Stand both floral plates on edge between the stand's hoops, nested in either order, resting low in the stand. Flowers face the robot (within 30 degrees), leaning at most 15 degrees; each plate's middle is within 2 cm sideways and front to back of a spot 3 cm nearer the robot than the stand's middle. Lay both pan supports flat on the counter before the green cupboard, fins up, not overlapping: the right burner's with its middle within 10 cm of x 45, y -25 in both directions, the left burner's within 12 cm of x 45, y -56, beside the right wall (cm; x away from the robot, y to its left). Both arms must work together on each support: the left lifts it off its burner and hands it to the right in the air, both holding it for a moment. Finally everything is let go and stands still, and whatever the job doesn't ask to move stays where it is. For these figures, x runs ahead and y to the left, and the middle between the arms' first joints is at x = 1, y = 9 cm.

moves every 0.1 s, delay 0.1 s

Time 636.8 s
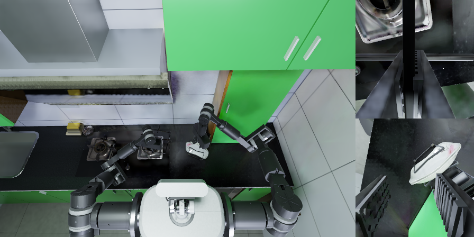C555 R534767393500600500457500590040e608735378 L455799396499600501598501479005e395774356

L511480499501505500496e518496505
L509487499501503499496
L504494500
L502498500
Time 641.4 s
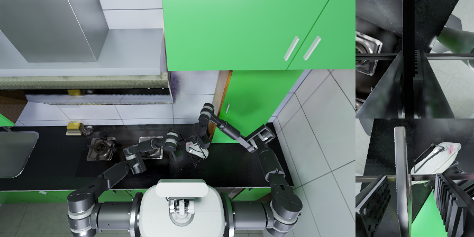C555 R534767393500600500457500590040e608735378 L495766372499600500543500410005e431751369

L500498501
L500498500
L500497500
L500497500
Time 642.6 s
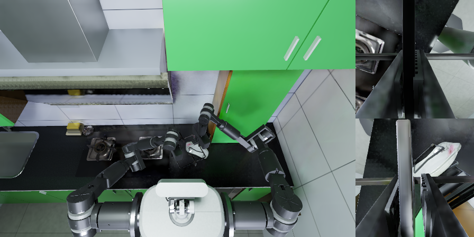C555 R534767393501600500457500590010e608735378 L494764373499600501544501410005e430748371

hold
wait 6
L500500500500500500526
L500500500500500500526
L500500499500500500515
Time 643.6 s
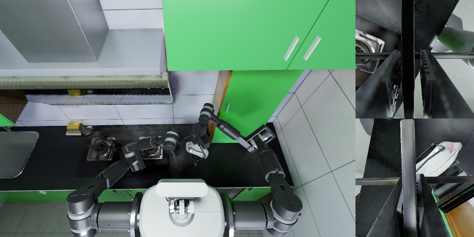C555 R534767393501600500457500590005e608735378 L494764373499600501543501410023e430748371

hold
hold
hold
L499494500500500500510
L497487501500500500510
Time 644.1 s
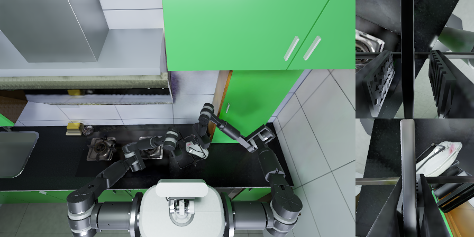C555 R534767393501600500457500590005e608735378 L494764373499600501543501410034e430747371

L489476503500500500508
L482469505500500500505
L484475505e488479512
L488484504e485481511
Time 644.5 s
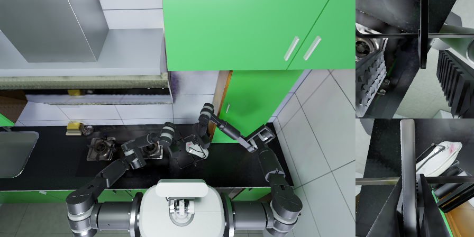C555 R534767393501600500457500590005e608735378 L490754373499600500543500410045e429743373

L491492504
L497498502
hold
hold
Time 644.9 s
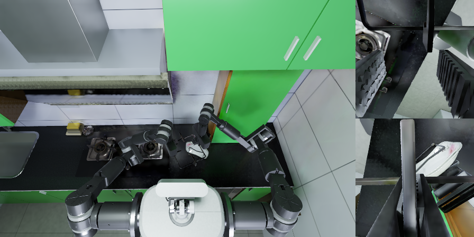C555 R534767393501600500457500590005e609736378 L487751374499600500543501410045e426739375

hold
R502500500e501500500
R506501501500497500496e504502499
R512502503500494500496e509505498
R518502504500492500496e514508497
R524503504499489500496e518510495
R529504505499487500496e522511494
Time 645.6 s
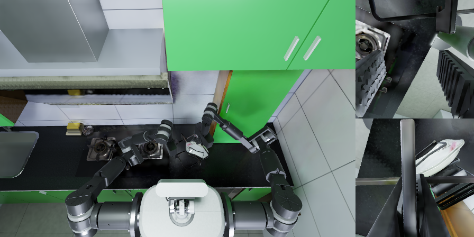C555 R540767394501600501447500585005e613737377 L487751374499600500543501410045e426739375

R534505505500486500496e526513492
R538505505501485500496e528514490
R541506504500484499496e530514489
R544506503500484499496e531513488
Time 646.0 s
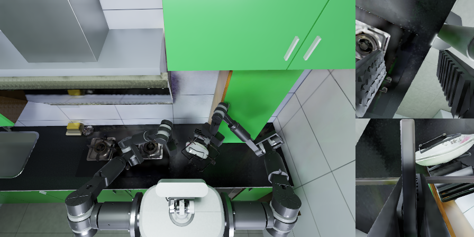C555 R553769396501600501428500570005e623742374 L487751374499600500543501410045e426739375

R545506502501484498496e532512486
R546506500501483497496e531511485
R546506498500483497496e530510485
R545505497500485497496e529509484
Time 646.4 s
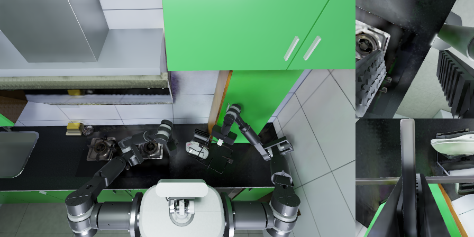C555 R571771396504600503412502548005e635747369 L487751374499600500543501410045e426739375

R543505497500486496496e528508484
R540504496500486496496e525506485
R536503495500487496496e523505486
R531502495500490497496e519504488
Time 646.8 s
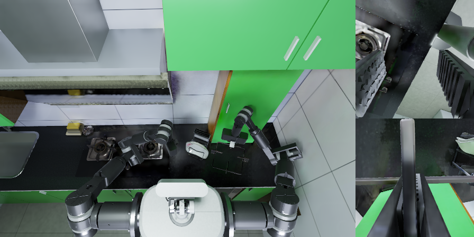C555 R588772395509600504404507527005e645750363 L487751374499600500543501410045e426739375

R525502495500492497496e515503490
R518501496499494497496e511501493
R510501498499497499496e506500496
R504500500e503501498
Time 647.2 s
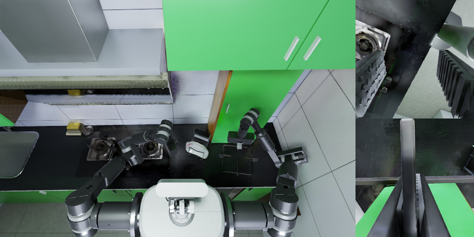C555 R597773393512599505402511516005e651751359 L487751374499600500543501410045e426739375

hold
hold
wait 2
R500507502500503501496e501504496
R502524508500514504496e504515487
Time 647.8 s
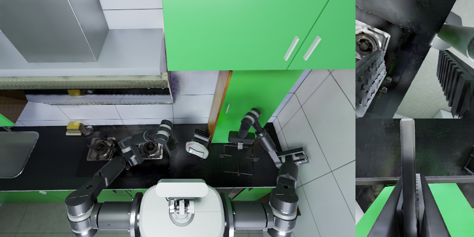C555 R597773393512599505402511516005e652752358 L487751374499600500543501410045e426739375

R506547514500527507496e508528475
R514566516499536508496e511537464
R525580513498541507496e513540456
R535585508497542505496e513537452
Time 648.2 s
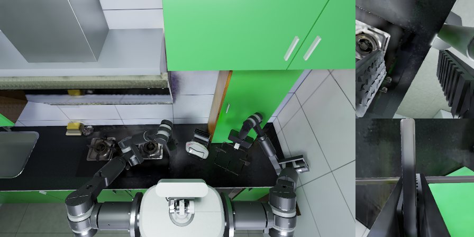C555 R601793401503600503417500555005e655762348 L487751374499600500543501410045e426739375

R540581500497538502496e512531453
R538567494498530500496e510523461
R526543492498518499496e506514474
R512517495499507499496e502505490
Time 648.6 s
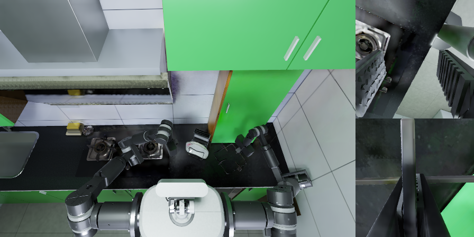C555 R616823403501600501454500589005e660774332 L487751374499600500543501410045e426739375

R502504498
hold
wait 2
R500504500
R500508500
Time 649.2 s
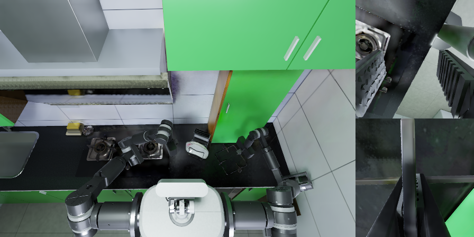C555 R618826402502600500457500590005e660775329 L487751374499600500543501410045e426739375

R500509500
R500510500
R499510499
R499510499
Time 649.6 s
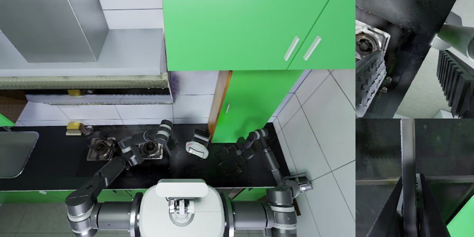C555 R619829402502600500457500590005e660776328 L487751374499600500543501410045e426739375

R500510500
R500510499
R500510499
R500510499
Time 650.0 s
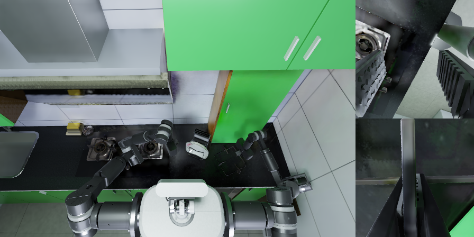C555 R619833402502600500457500590005e659777327 L487751374499600500543501410045e426739375

R499510499
R499506500
R499506500e502498500
R500508500e502499500
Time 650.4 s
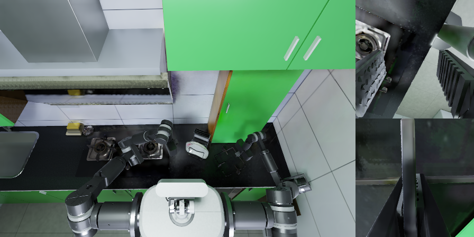C555 R618837402502600500457500590005e659778327 L487751374499600500543501410045e426739375

R501509500
R500509499
R500508499
R500507499
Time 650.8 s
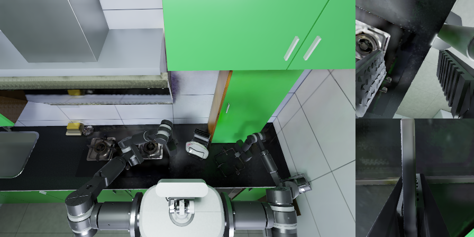C555 R618840402502600500457500590005e659778326 L487751374499600500543501410045e426739375

R500506500
R500506500
R500506500
R499505499
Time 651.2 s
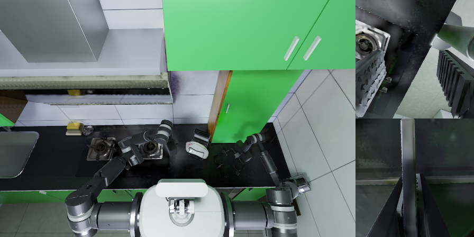C555 R619843402502600500457501590005e658779325 L487751374499600500543501410045e426739375

R499504499
R500504500
R500504500
R500503500
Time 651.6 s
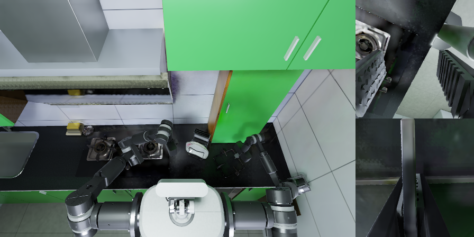C555 R619844402502600500457501590005e658779325 L487751374499600500543501410045e426739375

R500502500
R499503500
R499503500
R500503499
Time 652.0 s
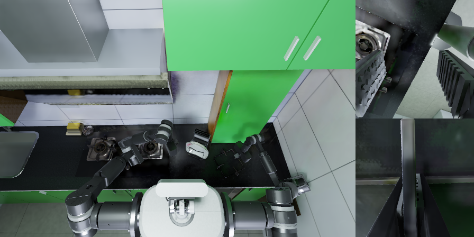C555 R619845402502600500457501590005e658779325 L487751374499600500543501410045e426739375

R500502499
R500502500
R500503500
R500503500
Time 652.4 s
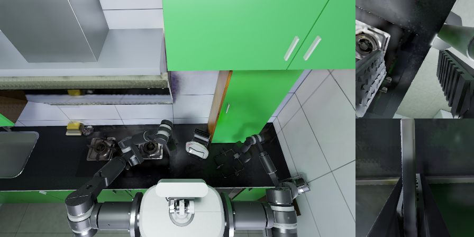C555 R618846403501600501457500590005e658780325 L487751374499600500543501410045e426739375

R500503500
R500500500
R500500500
hold
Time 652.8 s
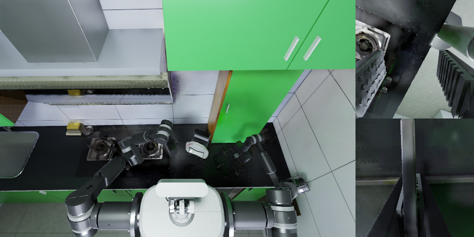C555 R618846403501600501457500590005e657780325 L487751374499600500543501410045e426739375

hold
R500500500500500500535
R500501500500500500535
R500501500500500500523
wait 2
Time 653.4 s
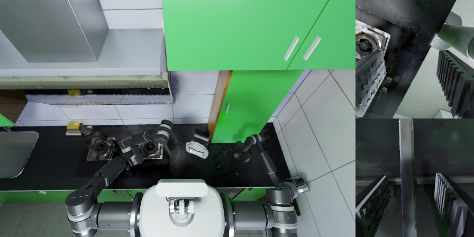C555 R618846403501600501457500590040e657780325 L487751374499600500543501410045e426739375

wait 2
R500494500
R500489500
R499477499
R498467498
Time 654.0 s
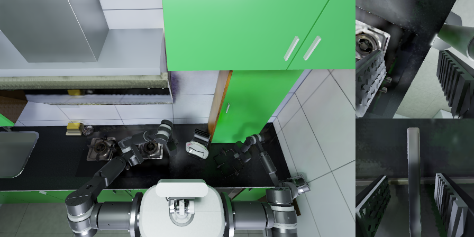C555 R618843402501600500457500590040e658779325 L487751374499600500543501410045e426739375

R493460493500500502500
R487457487500500503500
R478459484501500504500
R471462482501500505500
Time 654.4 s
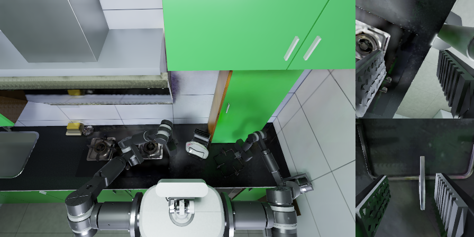C555 R613827397498600499457500590040e660777327 L487751374499600500543501410045e426739375

R465464486500500504500
R461465491500500504500
R456465497501500504500e481496525
R455465499501500503500e478494530
